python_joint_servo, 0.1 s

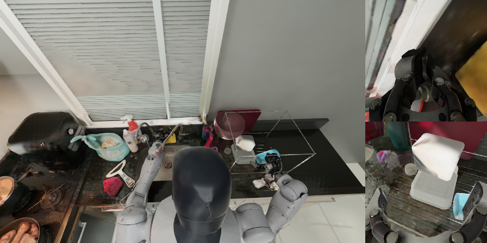R joints -95 -69 150 -119 -14 -47 73, 357 -453 188, 90 35 -27, 37 -93 2, 121. L joints 56 -77 -68 -85 122 -10 -28, 662 189 112, 98 -6 -21, -21 -54 -82, 0. Camera -51 41 1078, 63 -2 -77, -4 -100 -1
right.servo_j([-1.651, -1.202, 2.611, -2.071, -0.246, -0.820, 1.277])
right.gripper.move(0.121)
left.servo_j([0.984, -1.346, -1.190, -1.476, 2.137, -0.180, -0.488])
left.gripper.move(0.000)

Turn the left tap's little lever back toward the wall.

left.servo_j([0.966, -1.352, -1.190, -1.438, 2.139, -0.171, -0.476])
